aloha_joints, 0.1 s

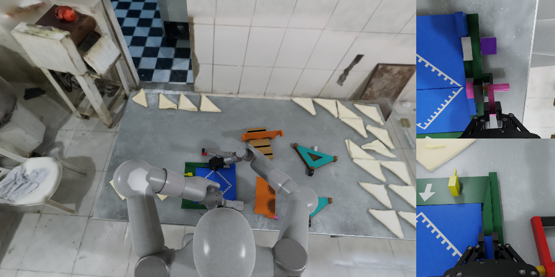R joints 66 26 -86 -63 44 12 48, 500 39 26, 3 75 -66, 100 -4 0, 12. L joints -118 10 127 -120 -108 49 4, 240 22 62, 0 -2 -100, -100 4 0, 9. Camera 14 45 1227, 49 -1 -87, -1 -100 0
[-2.068, 0.170, 2.208, -2.101, -1.881, 0.853, 0.074, 0.13, 1.160, 0.452, -1.500, -1.093, 0.762, 0.209, 0.844, 0.17]

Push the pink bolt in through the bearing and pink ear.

[-2.067, 0.171, 2.211, -2.087, -1.869, 0.855, 0.057, 0.00, 1.160, 0.453, -1.500, -1.093, 0.761, 0.208, 0.844, 0.00]
